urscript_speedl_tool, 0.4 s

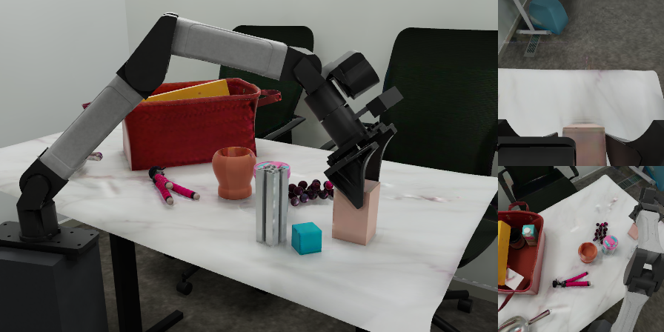R 195 351 874, 57 76 -33, -51 1 -86, 74. Camera 432, 0 32 95, 100 1 0

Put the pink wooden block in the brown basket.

speedl(in_tool([-0.001, 0.002, 0.000, 0.00, 0.00, 0.00]), a=5)
rq_move(0)
